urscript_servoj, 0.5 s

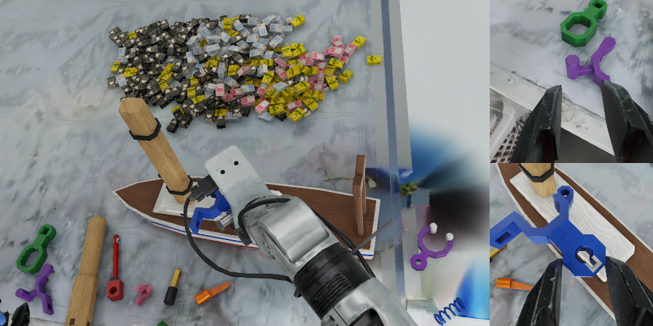R joints -34 -22 33 -3 36 55 -1, 319 -19 120, 51 46 -73, 66 -75 -2, 30. L joints 24 23 9 15 -32 -9 -1, 171 341 40, 78 33 -53, 40 -92 1, 27. Camera 0 -198 717, 53 25 -81, 14 -97 -21
servoj([-0.5901, -0.3846, 0.5810, -0.0482, 0.6202, 0.9584, -0.0167]) # right
rq_move(162) # right
servoj([0.4148, 0.4092, 0.1620, 0.2584, -0.5596, -0.1554, -0.0239]) # left
rq_move(170) # left

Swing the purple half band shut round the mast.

servoj([-0.7288, -0.2866, 0.6028, 0.2263, 0.5623, 0.8517, 0.0386]) # right
rq_move(255) # right
servoj([0.3881, 0.3503, 0.1739, 0.3357, -0.5450, -0.2546, -0.0223]) # left
rq_move(168) # left
